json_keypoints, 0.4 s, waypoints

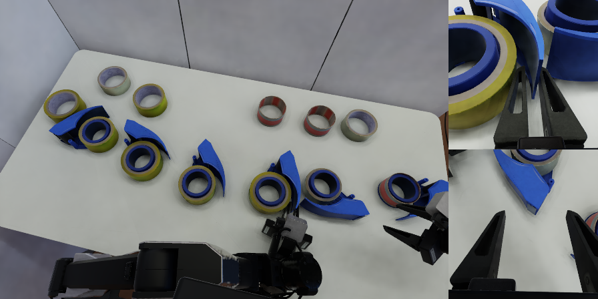R 258 -311 138, 37 62 -70, 86 -51 0, 57. L 261 -123 29, 96 -15 -25, -15 -99 1, 14. Camera 77 8 690, 41 10 -91, 23 -97 0
{"right": {"points": [213.8, -384.8, 221.9, 224.7, -291.2, 138.1, 291.2, -330.7, 138.4]}, "left": {"points": [146.5, -105.3, 59.3, 258.6, -139.8, 29.1, 263.7, -106.5, 28.6]}}

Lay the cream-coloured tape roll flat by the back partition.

{"right": {"points": [269.9, -360.3, 186.5, 239.7, -271.0, 102.4, 317.9, -279.2, 102.3]}, "left": {"points": [143.1, -78.5, 139.9, 248.9, -125.2, 104.0, 258.1, -93.2, 104.8]}}
